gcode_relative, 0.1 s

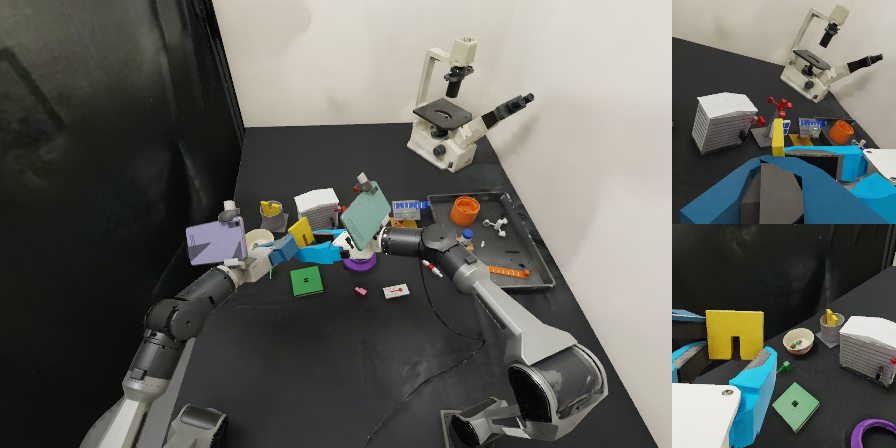R 342 74 262, 32 86 -40, 84 -45 -30, 67. L 331 106 325, 85 -45 -27, -32 -85 41, 33. Camera -112 -6 858, 66 1 -75, 1 -100 -1

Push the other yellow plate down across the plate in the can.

T1 G91 G1 X0.0 Y0.0 Z0.0 A0.0 B0.0 C0.0 S56.4
T2 G91 G1 X2.6 Y-1.4 Z-0.8 A0.0 B0.0 C0.0 S33.3
